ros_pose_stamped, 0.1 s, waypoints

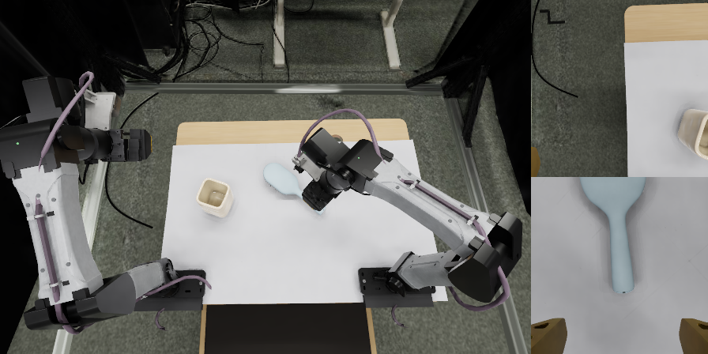R 219 -102 164, 14 12 -98, 72 -69 2, 62. L 275 352 323, 47 -1 -88, -2 -100 0, 94. Camera -37 34 900, 37 1 -93, -1 -100 -1
right_pose: {position: {x: 0.2188, y: -0.1017, z: 0.1636}, orientation: {x: -0.916, y: -0.390, z: -0.089, w: 0.026}}
right_gripper: {position: 0.0617}
left_pose: {position: {x: 0.2747, y: 0.3522, z: 0.3227}, orientation: {x: 0.970, y: -0.011, z: 0.242, w: 0.002}}
left_gripper: {position: 0.0940}

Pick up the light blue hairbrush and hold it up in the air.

right_pose: {position: {x: 0.2171, y: -0.0903, z: 0.1500}, orientation: {x: -0.909, y: -0.407, z: -0.088, w: 0.033}}
right_gripper: {position: 0.0615}
